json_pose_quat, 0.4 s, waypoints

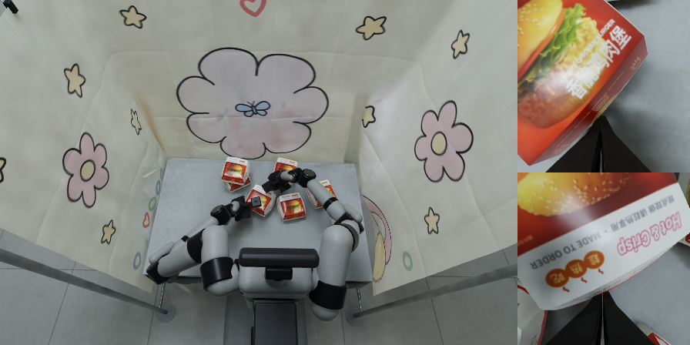R 479 -10 59, -7 44 -89, 80 56 22, 1. L 368 92 52, 23 -48 -85, -97 -22 -13, 0. Camera -169 44 1326, 51 1 -86, 2 -100 0
{"right": {"position": [0.479, -0.010, 0.059], "rotation": [0.131, -0.428, -0.874, -0.189], "gripper": 0.001}, "left": {"position": [0.368, 0.092, 0.052], "rotation": [0.117, 0.740, -0.613, 0.250], "gripper": 0.000}}

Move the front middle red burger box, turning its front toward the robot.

{"right": {"position": [0.463, -0.006, 0.059], "rotation": [0.146, -0.465, -0.857, -0.170]}, "left": {"position": [0.378, 0.107, 0.057], "rotation": [0.133, 0.683, -0.678, 0.236], "gripper": 0.001}}
